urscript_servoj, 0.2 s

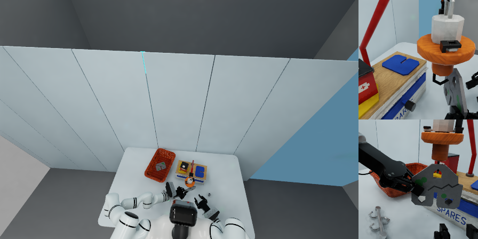R joints -22 91 -148 -87 -150 31 -196, 241 -136 131, 77 52 -37, 56 -83 1, 35. L joints -23 -91 154 102 4 -12 -41, 275 -42 160, 36 -77 -53, -91 -42 0, 5. Camera -67 14 1340, 68 2 -73, 5 -100 2
servoj([-0.3824, 1.5826, -2.5896, -1.5105, -2.6188, 0.5415, -3.4127]) # right
rq_move(111) # right
servoj([-0.4027, -1.5927, 2.6933, 1.7734, 0.0698, -0.2052, -0.7147]) # left
rq_move(235) # left

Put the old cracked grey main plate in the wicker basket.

rq_move(108) # right
servoj([-0.3997, -1.5930, 2.6948, 1.7785, 0.0710, -0.2067, -0.7139]) # left
rq_move(255) # left
